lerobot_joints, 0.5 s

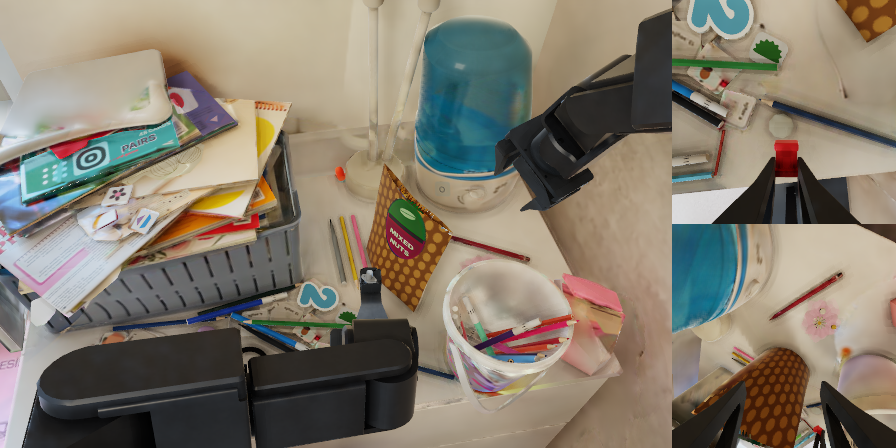R joints 64 172 0 -70 124 -22 23, 584 -247 197, 29 17 -94, -86 -38 -34, 57. L joints 62 -9 -94 95 85 80 -47, 430 -16 60, 33 -3 -94, -15 -99 -2, 17. Camera 114 82 765, 62 -11 -78, -17 -98 0
{"right_j1.pos": 64.2, "right_j2.pos": 171.7, "right_j3.pos": -0.4, "right_j4.pos": -69.5, "right_j5.pos": 123.5, "right_j6.pos": -21.7, "right_j7.pos": 23.2, "right_grip.pos": 57, "left_j1.pos": 62.5, "left_j2.pos": -8.7, "left_j3.pos": -94.3, "left_j4.pos": 95.3, "left_j5.pos": 85.4, "left_j6.pos": 79.6, "left_j7.pos": -47.0, "left_grip.pos": 17}

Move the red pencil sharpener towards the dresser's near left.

{"right_j1.pos": 64.2, "right_j2.pos": 171.7, "right_j3.pos": -0.4, "right_j4.pos": -69.5, "right_j5.pos": 123.5, "right_j6.pos": -21.7, "right_j7.pos": 23.2, "right_grip.pos": 58, "left_j1.pos": 56.9, "left_j2.pos": -5.0, "left_j3.pos": -92.4, "left_j4.pos": 93.9, "left_j5.pos": 83.2, "left_j6.pos": 84.7, "left_j7.pos": -43.0, "left_grip.pos": 11}
